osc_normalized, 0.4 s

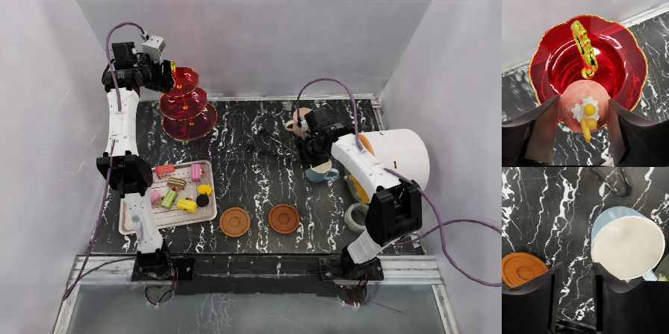R 320 -181 136, 35 17 -92, 35 -94 -4, 30. L 570 303 290, 79 -32 -52, -38 -93 0, 46. Camera -168 -4 953, 51 2 -86, 0 -100 -2

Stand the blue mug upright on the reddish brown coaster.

[0.004, -0.016, -0.001, 0.001, -0.014, -0.009, 0.36, 0.000, 0.000, 0.000, 0.000, 0.000, 0.000, 0.97]
